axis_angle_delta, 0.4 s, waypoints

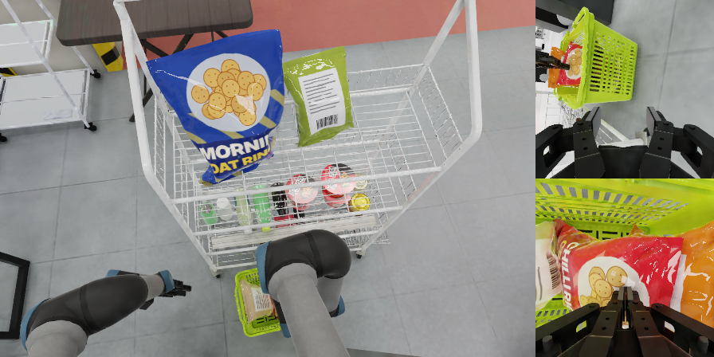R 309 -134 186, 3 -25 -97, 12 -96 25, 1. L 374 301 200, -20 -82 -53, -15 56 -81, 50. Camera 152 1 1651, 42 -7 -91, -15 -99 1

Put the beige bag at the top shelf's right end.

right position: 0.1 -0.1 -0.2; rotation: 0.69 -0.43 0.58 0.1; gripper: 0.0
left position: 0.0 0.0 0.0; rotation: 0.66 0.18 0.73 0.1; gripper: 5.0
